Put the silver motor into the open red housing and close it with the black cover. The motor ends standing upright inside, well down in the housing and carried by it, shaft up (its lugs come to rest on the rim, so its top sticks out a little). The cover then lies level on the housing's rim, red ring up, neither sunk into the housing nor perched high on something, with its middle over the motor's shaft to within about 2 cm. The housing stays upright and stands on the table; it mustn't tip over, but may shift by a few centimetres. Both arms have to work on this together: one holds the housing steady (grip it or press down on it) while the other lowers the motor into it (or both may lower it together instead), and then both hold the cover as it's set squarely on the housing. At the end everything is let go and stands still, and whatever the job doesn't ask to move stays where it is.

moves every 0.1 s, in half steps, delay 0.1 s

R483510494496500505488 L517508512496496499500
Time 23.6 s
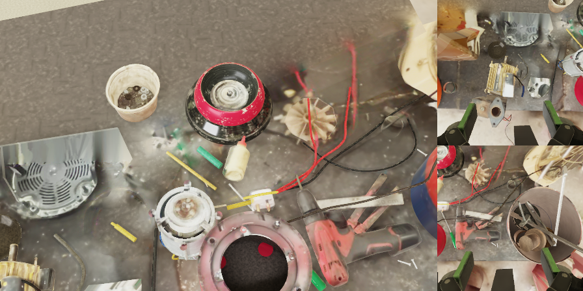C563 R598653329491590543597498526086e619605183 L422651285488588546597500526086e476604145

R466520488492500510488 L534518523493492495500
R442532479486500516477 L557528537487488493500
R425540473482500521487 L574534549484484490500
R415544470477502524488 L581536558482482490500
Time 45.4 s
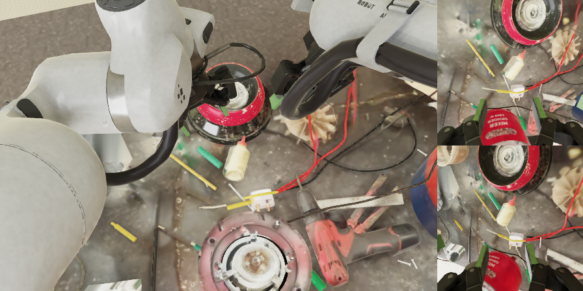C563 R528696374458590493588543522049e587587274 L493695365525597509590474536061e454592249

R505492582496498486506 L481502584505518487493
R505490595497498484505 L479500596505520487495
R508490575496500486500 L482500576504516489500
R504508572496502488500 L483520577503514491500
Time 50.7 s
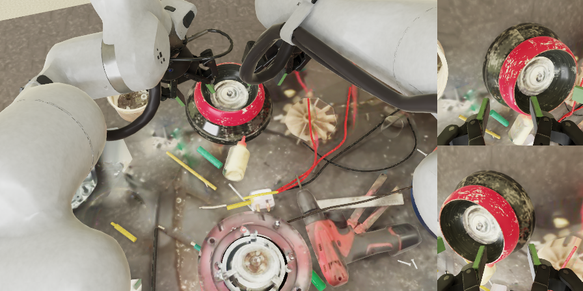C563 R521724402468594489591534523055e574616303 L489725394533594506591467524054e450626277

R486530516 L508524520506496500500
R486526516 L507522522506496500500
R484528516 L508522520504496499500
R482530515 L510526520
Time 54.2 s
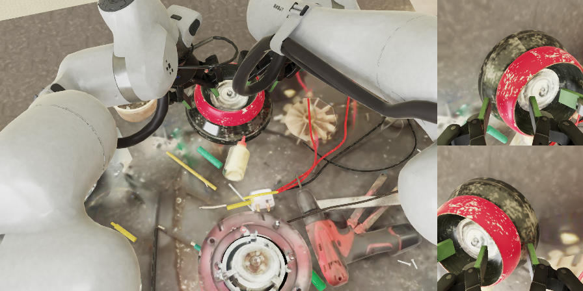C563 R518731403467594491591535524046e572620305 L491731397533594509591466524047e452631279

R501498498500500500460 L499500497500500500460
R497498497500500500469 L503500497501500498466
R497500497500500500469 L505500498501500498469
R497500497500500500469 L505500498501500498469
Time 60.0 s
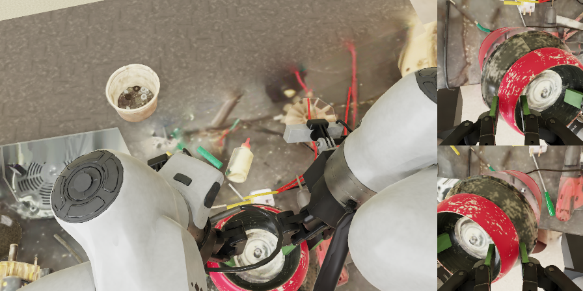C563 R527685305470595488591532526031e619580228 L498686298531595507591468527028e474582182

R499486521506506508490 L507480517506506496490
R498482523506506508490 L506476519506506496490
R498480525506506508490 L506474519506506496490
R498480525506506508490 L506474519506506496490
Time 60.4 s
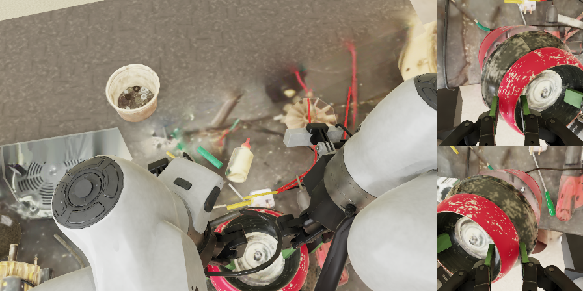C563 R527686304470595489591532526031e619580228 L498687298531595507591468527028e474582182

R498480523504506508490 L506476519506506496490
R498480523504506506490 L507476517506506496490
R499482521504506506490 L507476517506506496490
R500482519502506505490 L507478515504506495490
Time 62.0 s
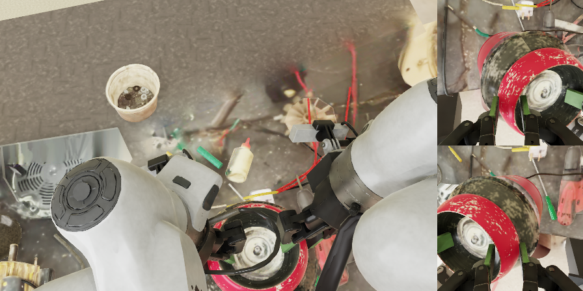C563 R527687306467594492591534524032e620580228 L498688300532594510591467525028e473582184

R498536516 L507526509
R498532516 L507522509
R499530515 L507520509
R499530515 L508520507
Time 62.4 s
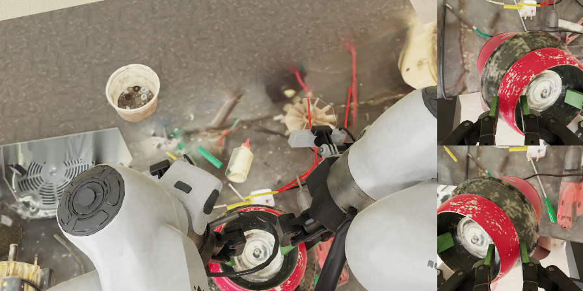C563 R527692307467594491591534524032e618580231 L499693301532594509591467526028e473581187

R500530513 L508520507
R500524513 L508514507
R500518513 L508508507
R500516513 L507508505
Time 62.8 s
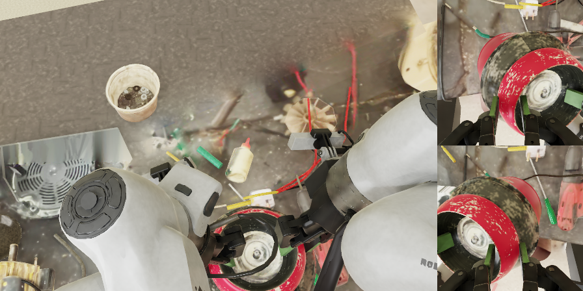C563 R527693307466594491591535523032e617579232 L499695301532594510591466526029e472581188

R500516513 L507506505
R500516513 L507508505
R500516513 L507506505
R500516513 L507508505
R500516513 L507508505
R500516513501498498523 L507506505501506498526
R500516513501498498523 L507506505501506498526
R500516513501498498523 L507506505499506497526
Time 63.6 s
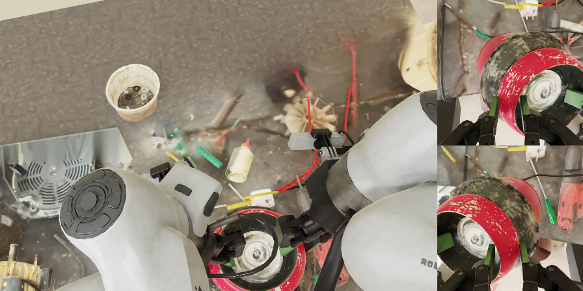C563 R527693308465594493591535523039e617579232 L498695300532594509591467526035e472580189

R499518502499496497515 L509500512501504498519
R496520492498496495505 L513492517503502497511
R494518492498496495500 L514488520
R492512493 L514488515
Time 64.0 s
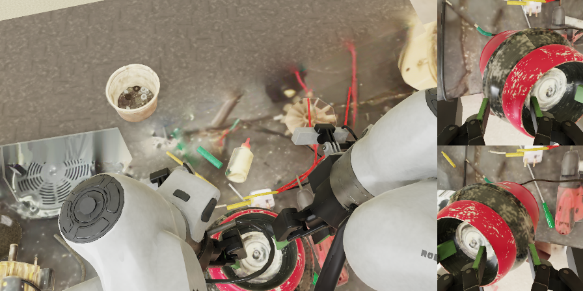C563 R528695309466594492591535523054e616579233 L498697300532594509591466525055e472580190

R493504495 L512490513
R494498498 L508494507
R496496501 L506498502
R500496500
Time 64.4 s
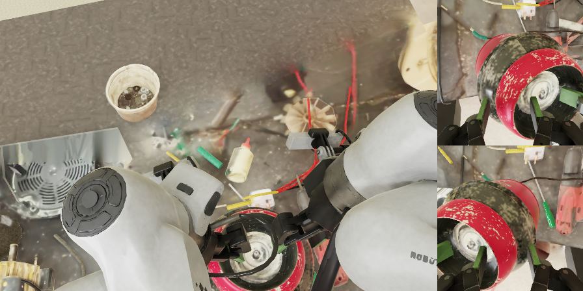C563 R527696308467594492591534524054e615579234 L500695302533594509591465524055e472580190

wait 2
R508484501 L492484497
R512468502 L487468495
R528436506 L474436491
R545406505 L461406484
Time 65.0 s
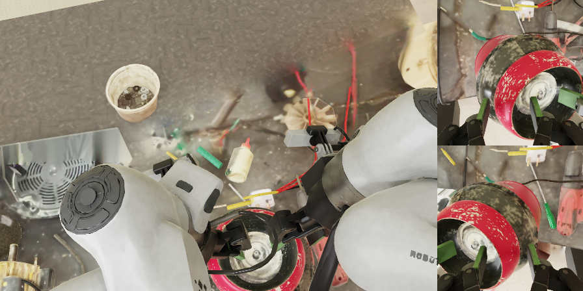C563 R526694309467594492591534525054e616579233 L499694302534593510590464524055e472580190

R563386507 L443388476
R576380508 L430382471498500506500
R573400504 L433402468497500508500
R563422501 L441424469497498508500
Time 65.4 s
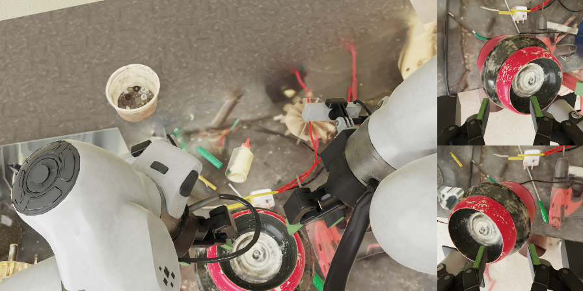C563 R532679312466594492590535525054e621581226 L494679302536593510590462523055e472582182

R546456495 L461458473495498507500
R532478494 L472480477495498507500
R522494493 L479494480494498506500
R519498494 L483498483494498506500
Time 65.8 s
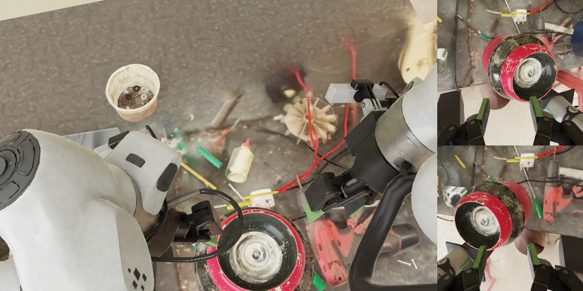C563 R536672312465593493590536525054e625583221 L490672301536593511590462522055e473584177

R519498494 L483498483494498506500
R519498494 L483498483494498506500
R517496495 L486496486496498505500
R511494498 L490496492
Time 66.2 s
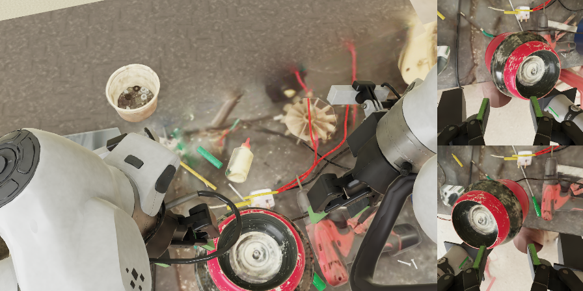C563 R538672312467594492591534524054e625583221 L489673299535593509590464523055e473584177

R505496498 L495496496
hold
hold
hold
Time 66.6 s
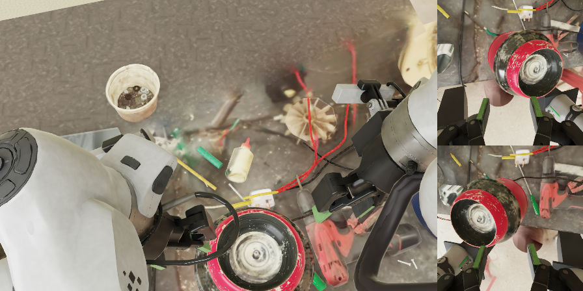C563 R539672311467594492591534524054e626583220 L488672298534594509591465524055e474584176

hold
hold
hold
hold
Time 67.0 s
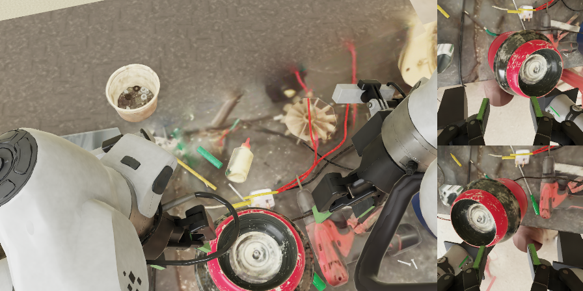C563 R539671311467594492591534524054e626583220 L488672298534594509591465524055e474584175

hold
hold
hold
hold
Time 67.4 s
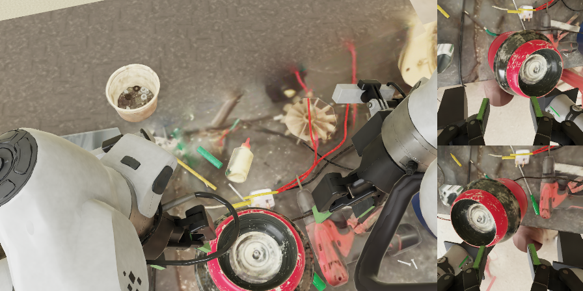C563 R539671311467594492591534524054e626583220 L488672298534594509591465524055e474584175

hold
hold
hold
hold
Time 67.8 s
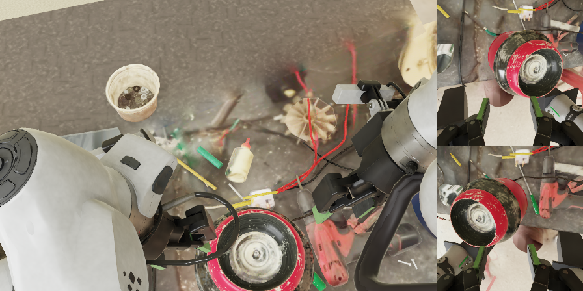C563 R539672311467594492591534524054e626583220 L488672298534594509591465524055e474584175

done
